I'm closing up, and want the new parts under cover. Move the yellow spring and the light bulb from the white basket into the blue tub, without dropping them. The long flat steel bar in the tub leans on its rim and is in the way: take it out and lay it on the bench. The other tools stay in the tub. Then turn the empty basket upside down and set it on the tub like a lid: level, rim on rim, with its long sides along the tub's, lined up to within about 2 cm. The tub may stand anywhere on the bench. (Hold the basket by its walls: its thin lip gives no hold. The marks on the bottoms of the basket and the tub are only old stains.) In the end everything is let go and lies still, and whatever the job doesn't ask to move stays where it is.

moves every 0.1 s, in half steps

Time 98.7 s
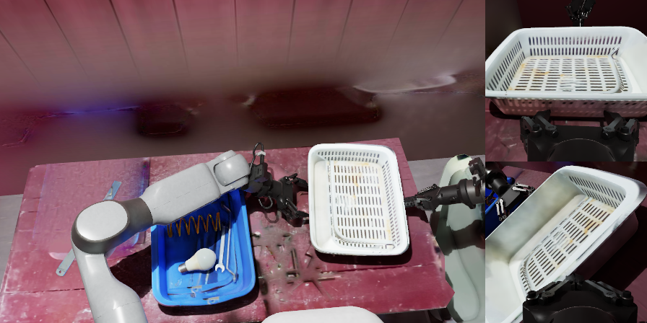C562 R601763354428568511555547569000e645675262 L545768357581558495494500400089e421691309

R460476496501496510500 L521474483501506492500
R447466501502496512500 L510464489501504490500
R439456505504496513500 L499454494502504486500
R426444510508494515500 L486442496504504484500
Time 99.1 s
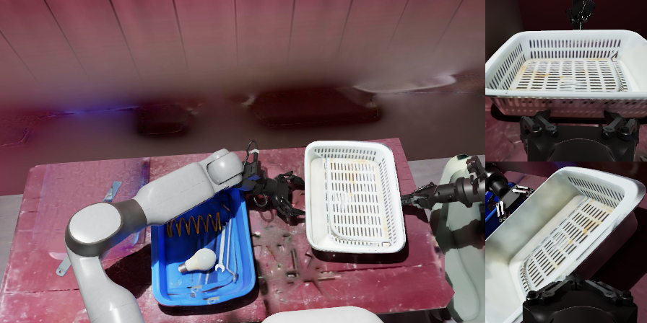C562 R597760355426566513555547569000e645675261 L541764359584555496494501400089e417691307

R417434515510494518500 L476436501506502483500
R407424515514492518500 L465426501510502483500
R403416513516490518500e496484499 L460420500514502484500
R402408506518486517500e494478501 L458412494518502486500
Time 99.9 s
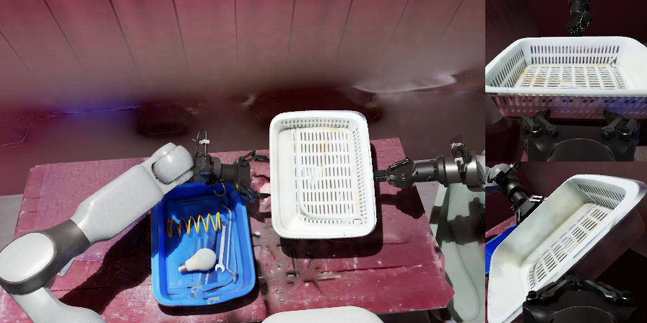C562 R571732362416552516538534586000e644670261 L515736363588546513500527404090e393683288

R415386486535468507500 L465384477543502498500
R418394482540468506500 L467388475547502499500
R419398485544466504500 L469394475549502499500
R422416483544468504500 L471412474548502501500
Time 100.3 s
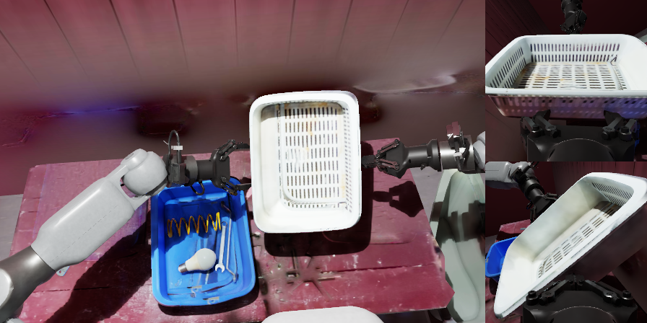C562 R559713362412546514519507598000e643667262 L503717363586541531502557418090e383680273

R424434483544470504500e496498512 L473426474550504501500
R426458481542472506500 L476448470548504503500
R426468483541474508500 L476460470548504503500
R428478482544480506500 L480468469548502505500
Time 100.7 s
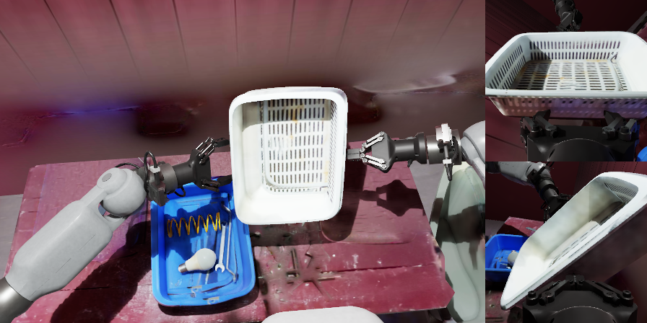C562 R548706362409539514504476597000e643668264 L492708364583531547502582443090e376683258

R428480480546482506500 L480474467548500507500
R429480476548482507500 L483476465548500507500
R430480478548486505500 L487478466550500505500
R435484477548488503500 L493486467548500505500
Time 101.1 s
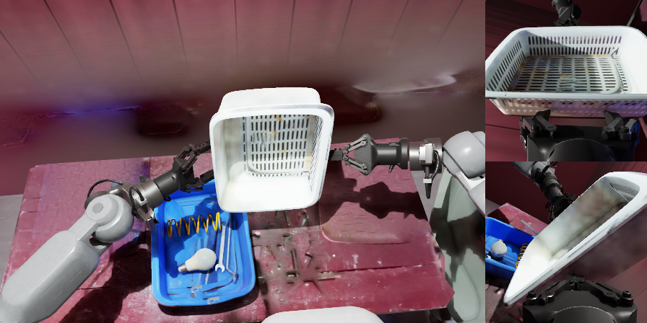C562 R537703362407532519498444583000e644671263 L481703363577516562499597476090e372689246

R439486475548488503500 L497488465548502503500
R445488474548488501500e511536492 L503490464548506503500
R449490473549490499500e513540492 L509496465546510502500
R454492471549492499500 L513500465546514502500
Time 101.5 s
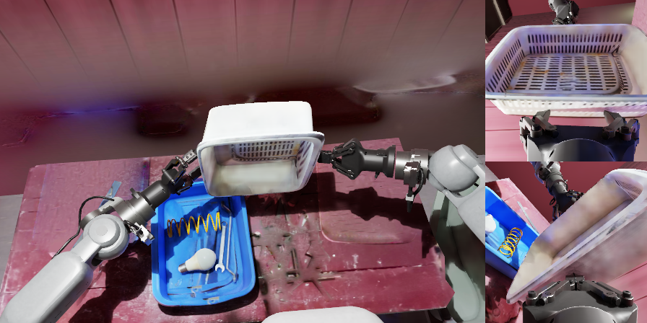C562 R531703362408527527493419558000e646678260 L475701362575495566496599512090e370693239

R454494465549494497500 L511504465546518504500
R453498459547494495500 L511506465544520506500
R454496455547496495500 L511506467543522508500
R460498456546496492500e512550475 L513506467545524510500
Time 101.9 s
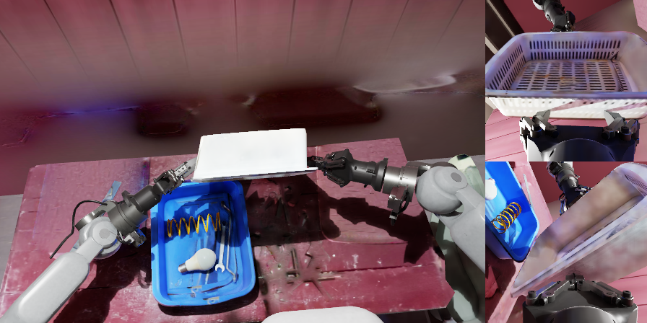C562 R527704361410523536488406531000e648685257 L471701359580480556493591541090e370695240

R460498454544494490500 L513506467545524512500
R462500456542492490500 L513508467542522514500
R464502454540490488500 L512510469540522516500e505510533
R468504455536486487500 L517512466540522520500e506508531
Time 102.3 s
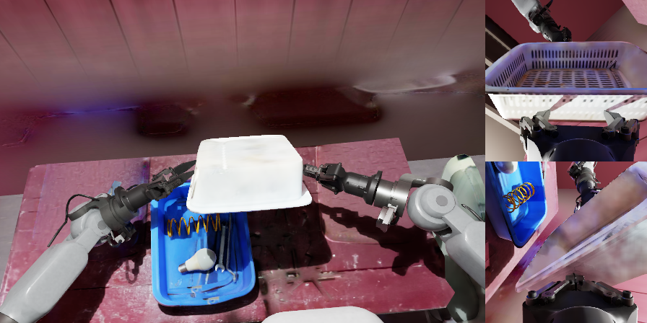C562 R524707357412521543476403498000e650692253 L468702354589474536491570571090e371696245

R468502453536482487500 L517512466539522522500
R471506447534478485500 L518516460537522525500
R472510443534478485500 L516518458538520530500
R474510442534476487500 L517520454538520534500
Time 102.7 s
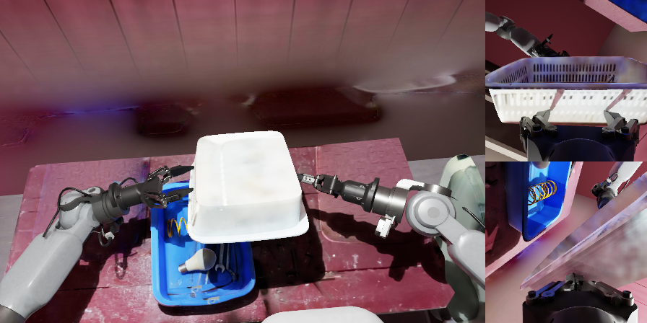C562 R522710353411522540465411470000e650694251 L468705347597485520489546588090e372695248

R474514438532474488500 L517522454535520537500
R473518436528474488500 L517524452531516539500
R471520435526474488500 L513522451531514539500
R469520435524474489500 L509524451527512540500
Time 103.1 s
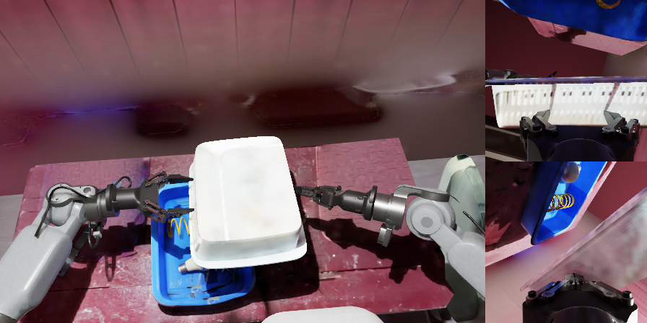C562 R521716347409525533460425447000e650696250 L467712339599511510488522597090e371693245

R467520435520474491500 L508524455522510542500
R456524437515472492500 L496526455518508541500
R446528440513470492500 L486528458516508541500
R426536439510468487500 L463532458512506540500
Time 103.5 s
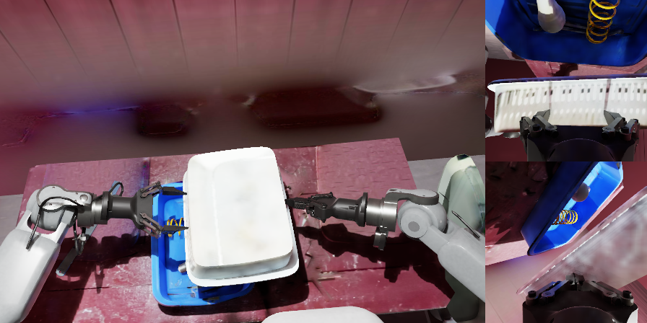C562 R516722340407529524463436433000e649690255 L462719331591540509487507599090e370693237

R412542439506468483500 L447534458512504540500
R405544440505468482500 L441532461509504538500
R409540447504470484500 L442530466505504533500
R420530454502476488500 L455524473505502525500
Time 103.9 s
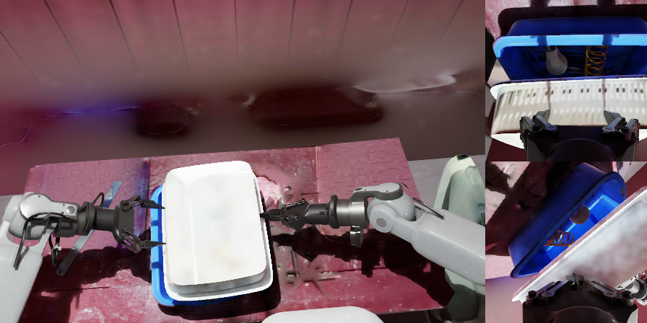C562 R503730335408538512466443425000e642674271 L449727326579561511487499599090e370694230

R431522460499480490500 L467520477503502521500
R448510464499484494500 L484510484502502514500
R462500470500486498500 L495504489501502508500
R471490474500490502500 L505500493
